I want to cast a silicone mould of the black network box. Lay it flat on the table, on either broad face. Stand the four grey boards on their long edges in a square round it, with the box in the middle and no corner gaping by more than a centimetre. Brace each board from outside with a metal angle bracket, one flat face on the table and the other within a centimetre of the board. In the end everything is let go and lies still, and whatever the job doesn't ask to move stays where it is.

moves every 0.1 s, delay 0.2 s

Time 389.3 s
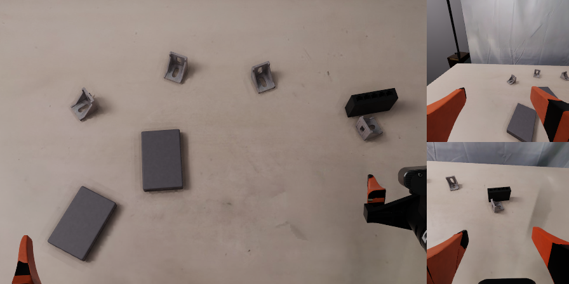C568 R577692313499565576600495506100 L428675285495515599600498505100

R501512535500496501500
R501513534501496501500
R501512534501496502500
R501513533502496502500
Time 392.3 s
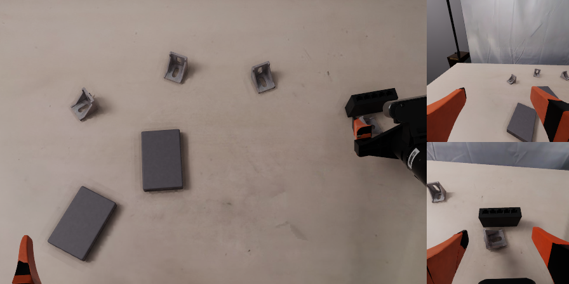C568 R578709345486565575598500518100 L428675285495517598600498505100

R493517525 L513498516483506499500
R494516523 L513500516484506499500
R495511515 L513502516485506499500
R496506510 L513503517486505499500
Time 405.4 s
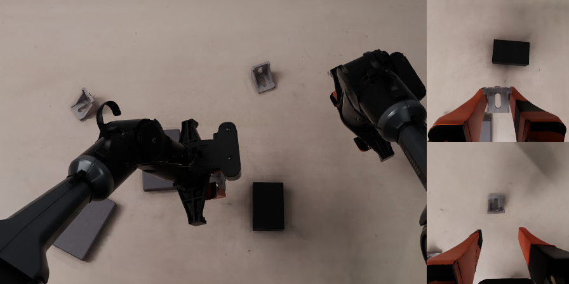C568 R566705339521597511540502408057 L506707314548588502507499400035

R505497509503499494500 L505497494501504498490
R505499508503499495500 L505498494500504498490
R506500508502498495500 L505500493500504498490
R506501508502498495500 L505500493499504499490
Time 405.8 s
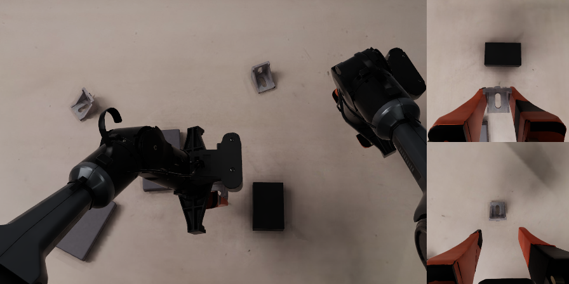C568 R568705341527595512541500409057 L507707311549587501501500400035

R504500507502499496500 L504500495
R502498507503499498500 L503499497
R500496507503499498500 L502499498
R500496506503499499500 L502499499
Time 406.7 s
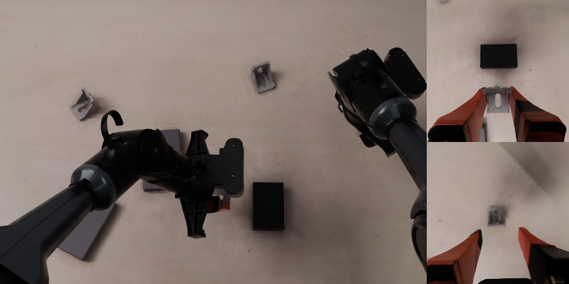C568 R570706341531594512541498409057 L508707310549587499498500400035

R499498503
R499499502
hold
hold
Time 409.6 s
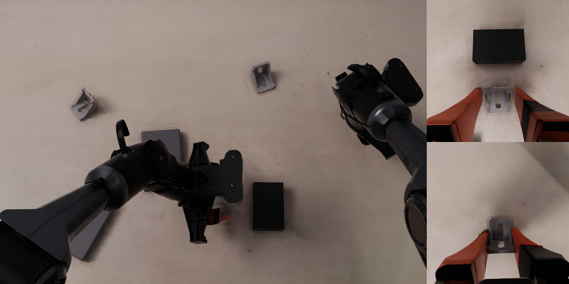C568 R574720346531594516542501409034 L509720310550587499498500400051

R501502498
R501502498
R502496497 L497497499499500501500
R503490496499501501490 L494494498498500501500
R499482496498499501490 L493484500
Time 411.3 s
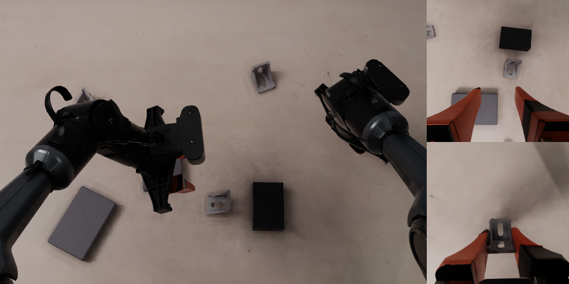C568 R565713339527595516563495422034 L492701319547588502512496401052

R474485499503484502490 L467499520496490504500
R474485499504485502490 L467501520496490504500
R474485500504485502490 L467502520497491504500
R474486500504485503490 L466503520497491504500
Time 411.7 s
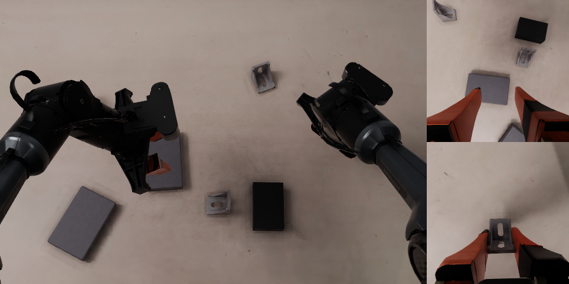C568 R559711336523596519574495433034 L482698325544590506523496403052

R474486500504484503490 L466503520497490503500
R474486499504484502490 L466504520497490503500
R474486499504484502490 L466505520497490503500
R474486499504485502490 L467505520497491504500
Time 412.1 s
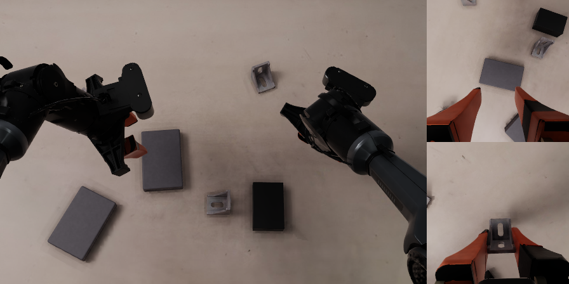C568 R552710334519596522584496446034 L471697332540591510533496406052

R473486499504485503490 L467506521497491504500
R473486499504485503490 L467507521497490503500
R473486499504485503490 L466508521497490503500
R473487499504484502490 L466509520498491503500
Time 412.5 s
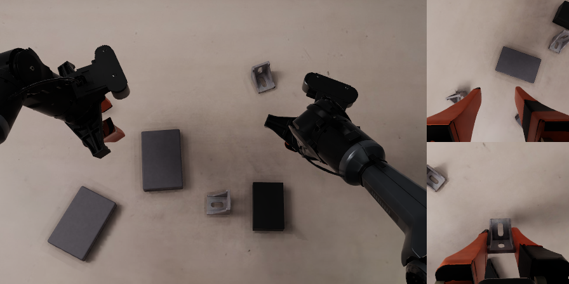C568 R546709332515596525591497459034 L461697339536592513543496410052

R473487499505484502490 L467510520498491503500
R474487499505485503490 L468511521499491503500
R476487499505487503490 L472511521500492503500
R479488501505489503490 L476510519500493502500
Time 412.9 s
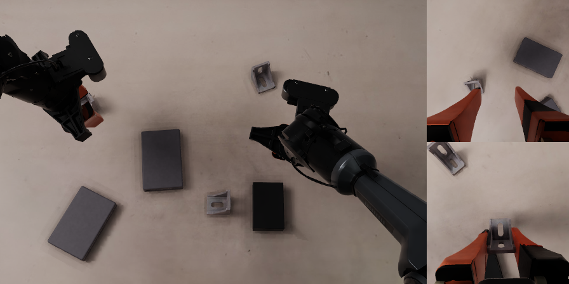C568 R540709330510596528597497474034 L451699346532593517552497414052

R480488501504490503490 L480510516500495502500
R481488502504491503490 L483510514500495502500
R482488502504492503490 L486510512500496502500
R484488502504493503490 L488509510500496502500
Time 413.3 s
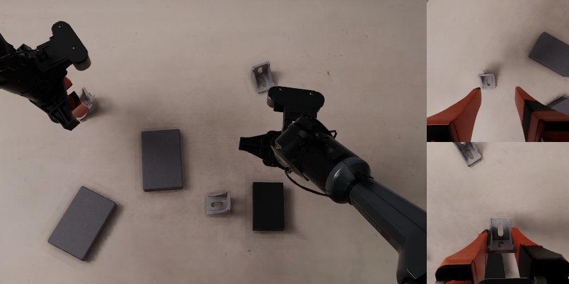C568 R535709328507595529599498485035 L445701351530594519557498418052

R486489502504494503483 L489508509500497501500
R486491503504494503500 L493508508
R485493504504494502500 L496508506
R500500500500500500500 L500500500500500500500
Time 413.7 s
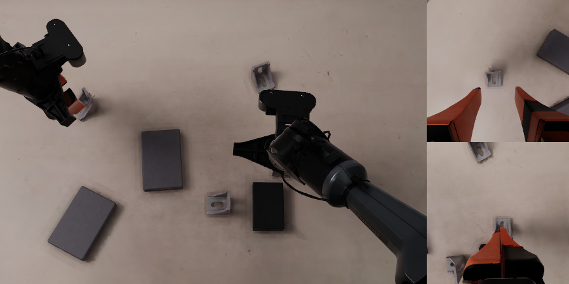C568 R533709328505595530600498491000 L442703353528594520559499419052

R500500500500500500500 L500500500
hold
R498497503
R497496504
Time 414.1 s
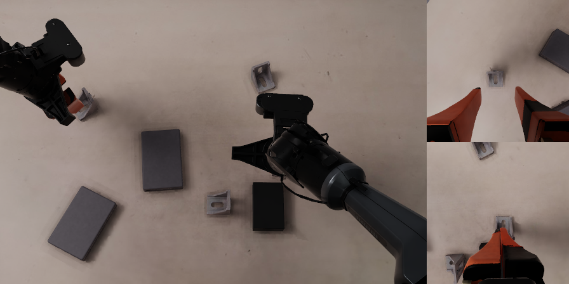C568 R532709327504595530600498493000 L442704353528594520559499419052

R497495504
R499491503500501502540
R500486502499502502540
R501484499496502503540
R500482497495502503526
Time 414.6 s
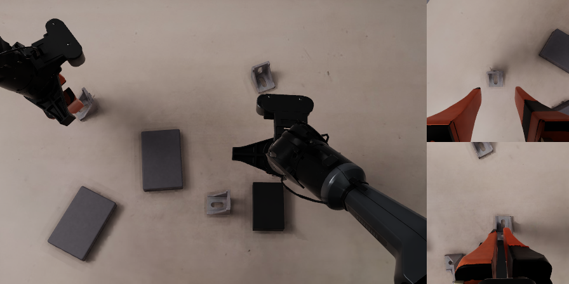C568 R533710326504596529600498492020 L442704353528594520559499419052

R500481496495502504512
R499481496495503504500
R499485497496502503500
R497489498497501503500
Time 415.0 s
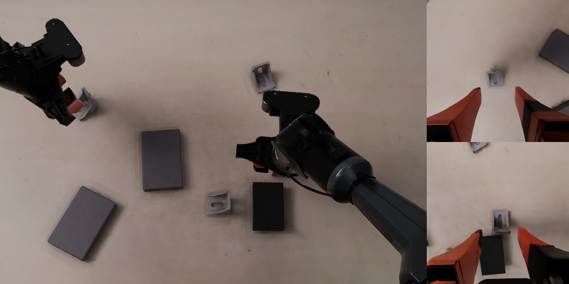C568 R534708324504598522599499489055 L442704353528594520559499419052

R497490500
R496490502
R496490504
R496490504
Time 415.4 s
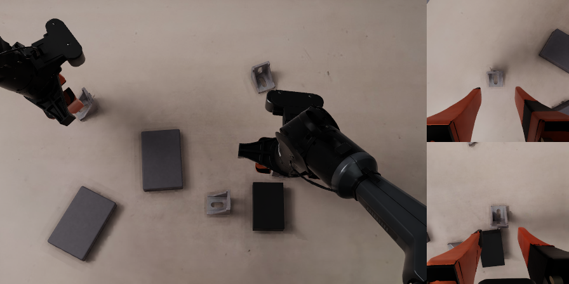C568 R534707323503599517599499487055 L442704353528594520559499419052

R496490505
R497490504
R497492503
R499495502
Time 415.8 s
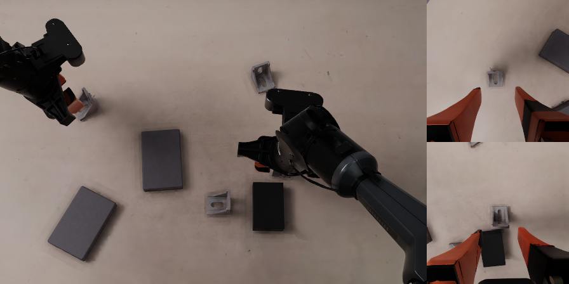C568 R534706323502598517599500488055 L442704353528594520559499419052

R499497501
hold
hold
hold
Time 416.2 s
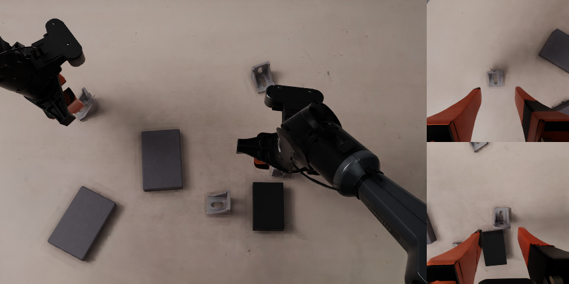C568 R533704324501598518599501488055 L442704353528594520559499419052

hold
R502514501500500499500
R504529503500501498500
R504539505
R504546506
R504541506
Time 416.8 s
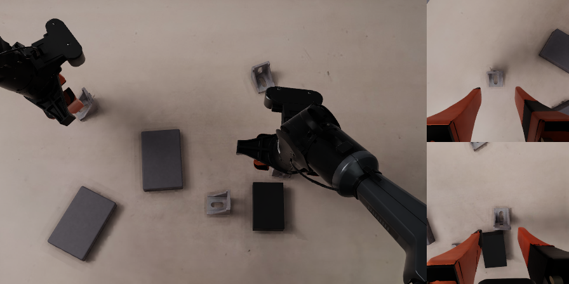C568 R533707324501598518599501488055 L442704353528594520559499419052

R503536506
R502526505
R502519503
R501509502500499499500
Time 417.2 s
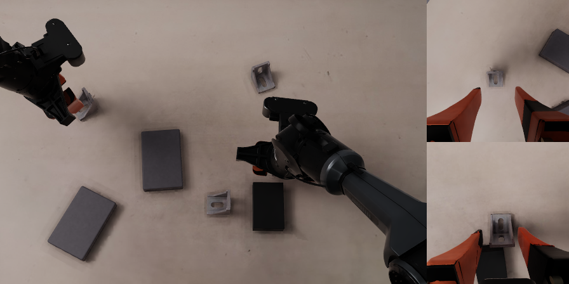C568 R534718326502598518599500487055 L442704353528594520559499419052

R500502502500499500500
hold
R501502501
R500502500500500500460
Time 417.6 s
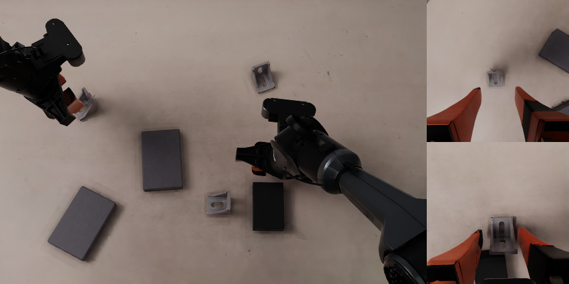C568 R534720326502598518599500487055 L442704353528594520559499419052

R500503500500500500460
R500503500500500500460
R500503500500500500466
R500503500500500500466
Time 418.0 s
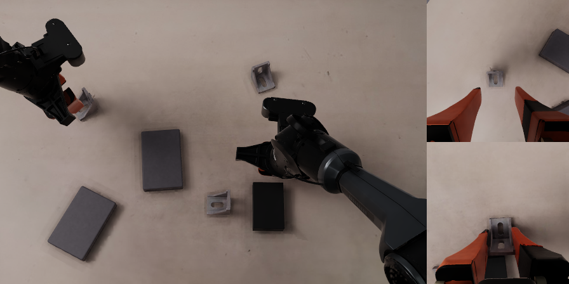C568 R534720327502598518599500488034 L442704353528594520559499419052

R500502500500500500466
R500502500
R500502500
R500499500
R500495499
R500486500
R499477501
R497460505503499502490
R495448508505499503490
R492438511507499504490
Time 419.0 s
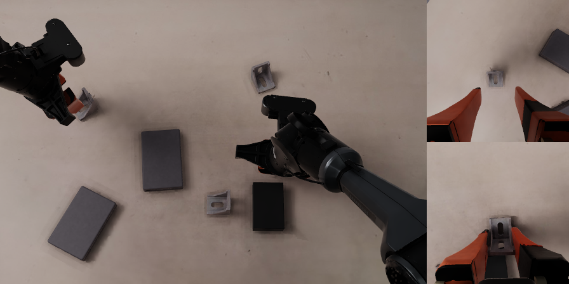C568 R533717327502598519599501488034 L442704353528594520559499419052

R490433513508498504490
R488431512508497504490
R485430510507496504490
R481439510506494503490
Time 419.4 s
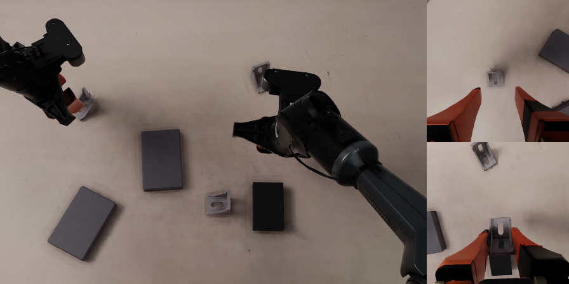C568 R530697332497596527599506489034 L442704353528594520559499419052

R479448510505492502490
R485481503501493500490
R491512496497494498490
R497533490494497496490
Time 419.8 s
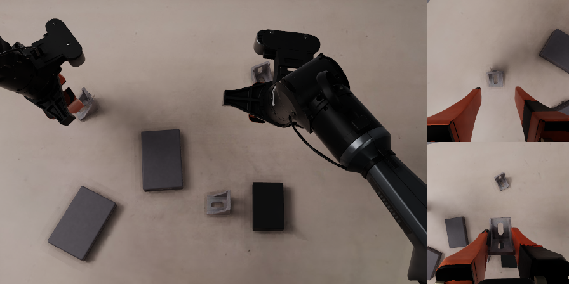C568 R525681337492594534599511495034 L442704353528594520559499419052

R500538489493499496490
R502536490495499496490
R504533491496499496490
R503521495498499497490
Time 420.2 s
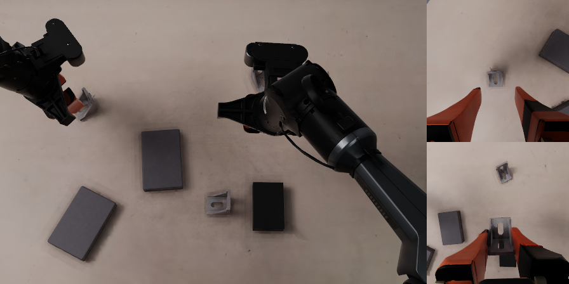C568 R525689334494596527600507498034 L442704353528594520559499419052

R503519496498499497490
R502517496498499497490
R503519495498499497490
R502514496
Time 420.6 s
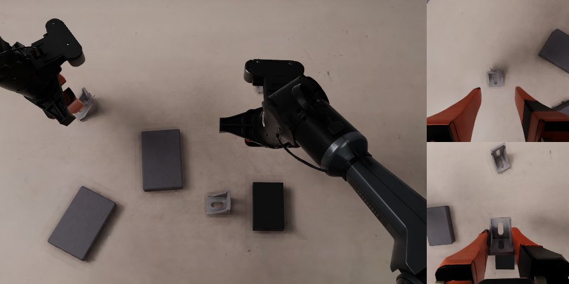C568 R526698332497597523600504498034 L442704353528594520559499419052

R502512496
R501510497499500498490
R501509497
R501509497
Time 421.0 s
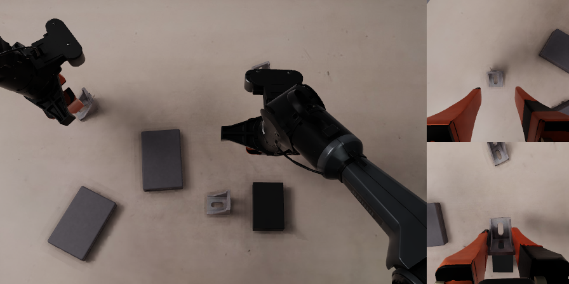C568 R527703330499598521600502498034 L442704353528594520559499419052

R501509497499499498490
R501509497
R502506497
R503504498499499499490
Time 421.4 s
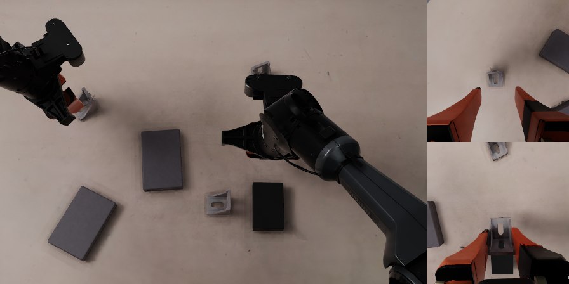C568 R527705329499598519600501497034 L442704353528594520559499419052

R502502499
hold
hold
hold
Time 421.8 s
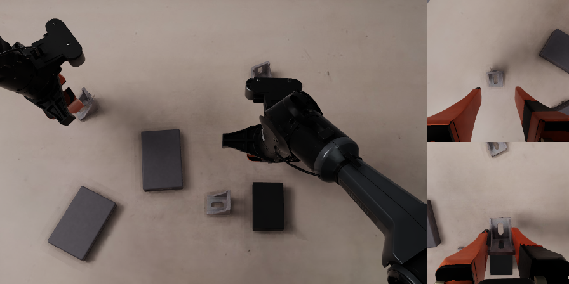C568 R528707329500598519600501497034 L442704353528594520559499419052

R501506500 L504514503
R501511499 L507528507
R501511499501500499490 L507528507
R501518501 L509531507
R500524502502500499490 L511532507
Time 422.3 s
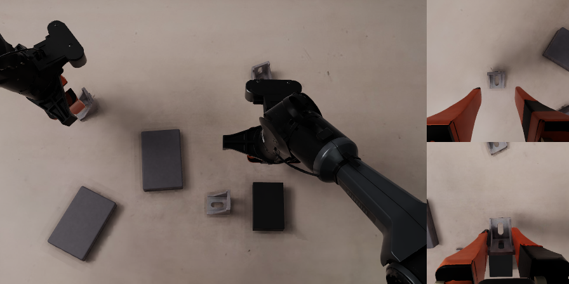C568 R528709329500598518600500498035 L442708355528594520560499420052

R499526502 L511532507
R498524501 L511530506
R498516501 L508521504
R498509501 L506513503
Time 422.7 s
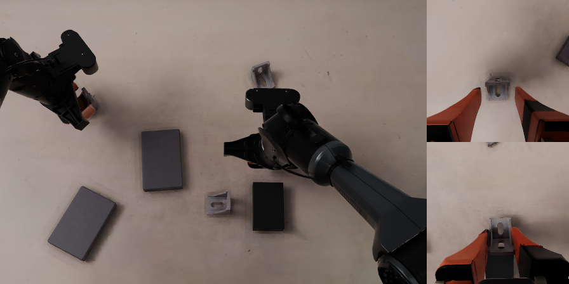C568 R529716329501598519600499498035 L444718357528594519560499420052

R498503501 L503504502
R498500500 L501498502502500501500
L501497502
L502497502
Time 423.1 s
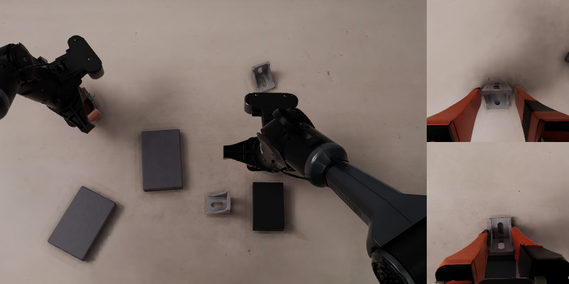C568 R529719329501598519600499498035 L445722357528594519560498420052

L502498501501500500460
L502498501501500500460
L502498501501500500461
L502498501501500500467
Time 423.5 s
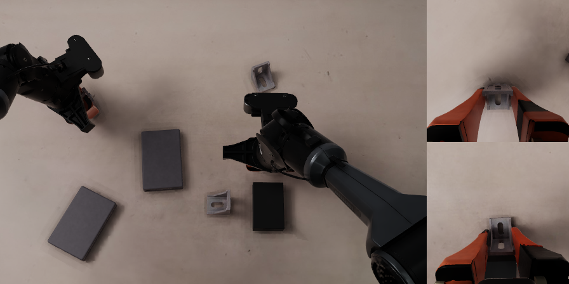C568 R528719329501598519600499498035 L445722358528594519560499420034

L502498501501500500467
L501498501501500500467
R500500500501500500518 L501498500
R500500500501500500518
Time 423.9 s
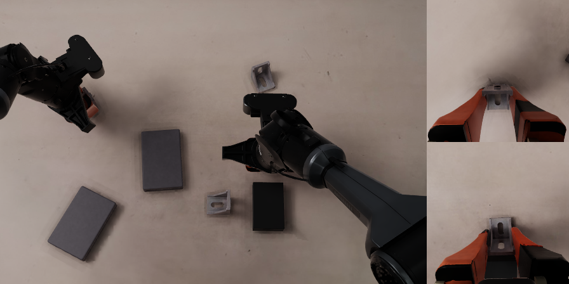C568 R528719329501598520600499498035 L445722358528594520560499420034

R500499501501500500516
hold
hold
hold
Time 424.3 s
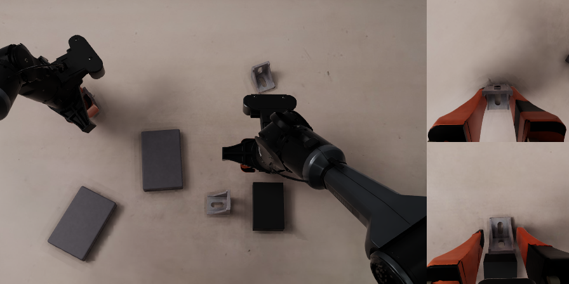C568 R528720329502598520600499498051 L445722358527594520560500420034

hold
R498492500500500501500 L501494500
R497484500 L501488500501501501490
R497477499 L502481499500501501490
R498472497500500501500 L503475497499500501490
R500465499 L509477488495497501490
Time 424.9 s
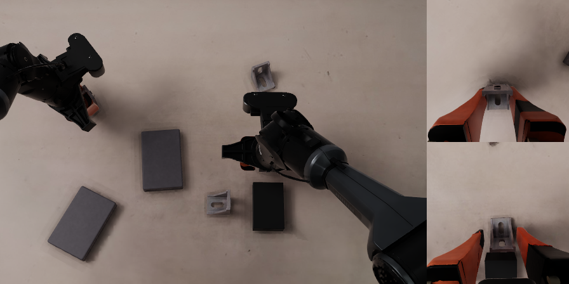C568 R528717330501598522600500498051 L446719358527594521560501420034

R501460503500499502500 L515481481492494501490
R502464505 L516486480492493501490
R502464510501498502500 L516491479492493502490
R502463514501497502500 L516494479492493503490
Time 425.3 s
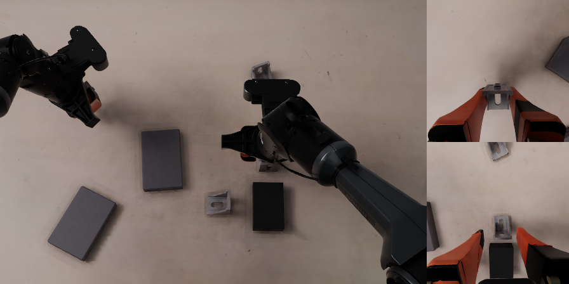C568 R527706330500597523600501499051 L450712355526595519563498422034

R501462516501496502500 L515495480493492503490
R500466523502494502500 L517495479493492503490
R500471529502492501500 L518495478493491503490
R501482526501493500500 L514496482494493503490
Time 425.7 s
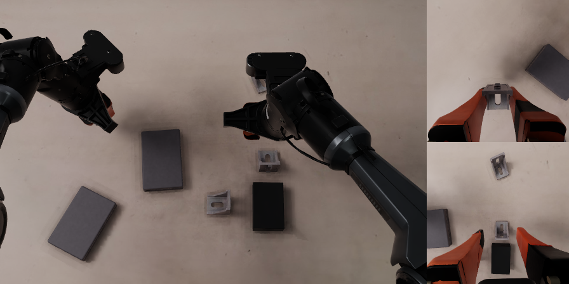C568 R527694336497596526600503502051 L456709349523596514569494427034

R502490526500492500500 L516497480495492504490
R501493529501491500500 L519497478494491504490
R501495533502489501500 L522497475494490505490
R501498533503489501500 L524496474495490505490
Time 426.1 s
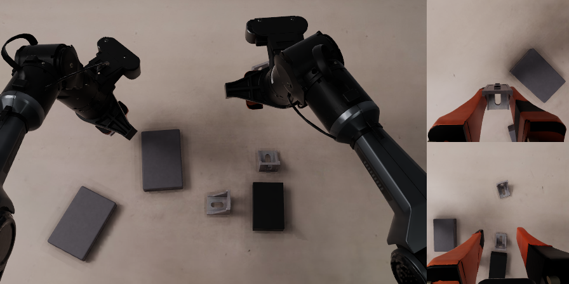C568 R527686348493595531599503512051 L463707342519598511576493435034

R500504535504489500500 L523497474496490506490
R499508537505489500500 L522497474496490506490
R500515534504489500500 L522498475497490506490
R501521530503489500500 L522498475498490506490
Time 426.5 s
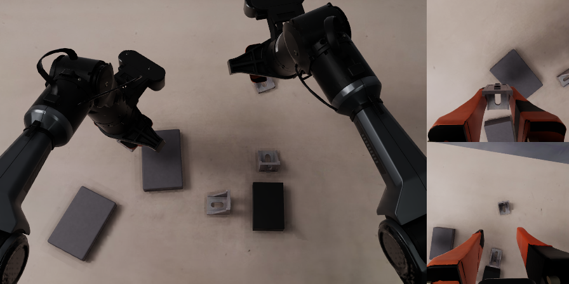C568 R527685358489593535597503523051 L472705335514599509581494442034

R501527524502491500500 L522498475499490506490
R501531519501493499500 L522498475499490506490
R501535511498495499500 L522498476500490505490
R502538504497496499500 L522498476501490505490
